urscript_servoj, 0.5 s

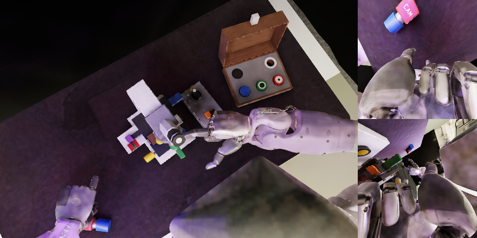R joints 9 -65 47 120 -102 -14 16, 279 -42 155, -8 86 -50, -96 -21 -20, 88, tips -68 -43 199, -68 -145 199, -28 -76 100, -9 -79 93, 10 -87 83. L joints 137 -36 -100 120 -104 -39 -26, 344 281 97, 17 9 -98, 89 -45 11, 49, tips -55 67 199, -53 126 199, -23 75 103, -3 77 97, 16 85 87. Camera 247 38 952, 17 -11 -98, -54 -84 0
servoj([0.1634, -1.1390, 0.8161, 2.0937, -1.7809, -0.2423, 0.2771]) # right
rq_move(15) # right
set_thumb([-0.068, -0.043, 0.199]) # right
set_index([-0.068, -0.145, 0.199]) # right
set_middle([-0.028, -0.076, 0.100]) # right
set_ring([-0.009, -0.079, 0.093]) # right
set_little([0.010, -0.087, 0.083]) # right
servoj([2.3872, -0.6230, -1.7448, 2.1017, -1.8227, -0.6786, -0.4472]) # left
rq_move(123) # left
set_thumb([-0.055, 0.067, 0.199]) # left
set_index([-0.053, 0.126, 0.199]) # left
set_middle([-0.023, 0.075, 0.103]) # left
set_ring([-0.003, 0.077, 0.097]) # left
set_little([0.016, 0.085, 0.087]) # left

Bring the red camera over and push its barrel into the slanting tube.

rq_move(11) # right
set_thumb([-0.068, -0.044, 0.199]) # right
set_index([-0.068, -0.144, 0.199]) # right
servoj([2.3812, -0.7144, -1.9048, 2.0674, -2.1903, -0.6629, -0.4731]) # left
rq_move(116) # left
set_thumb([-0.055, 0.068, 0.199]) # left
set_index([-0.053, 0.125, 0.199]) # left
